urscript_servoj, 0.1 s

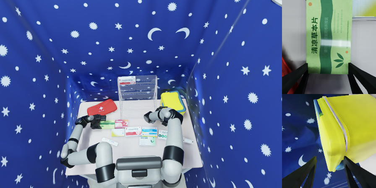R joints -81 7 -122 -72 -59 -25 -86, 483 -231 150, 58 -77 -25, -5 27 -96, 52. L joints -12 57 -19 -89 -10 -4 -70, 435 306 26, 1 -40 -91, -100 0 -1, 68. Camera -122 0 1321, 55 -3 -84, -5 -100 0
servoj([-1.4068, 0.1291, -2.1237, -1.2531, -1.0368, -0.4367, -1.5091]) # right
rq_move(108) # right
servoj([-0.2029, 0.9932, -0.3327, -1.5566, -0.1764, -0.0780, -1.2281]) # left
rq_move(62) # left

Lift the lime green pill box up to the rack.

servoj([-1.4782, 0.1566, -2.1133, -1.3035, -1.0096, -0.4569, -1.5127]) # right
rq_move(104) # right
servoj([-0.1993, 1.0775, -0.3297, -1.6413, -0.1093, -0.0508, -1.2181]) # left
rq_move(77) # left
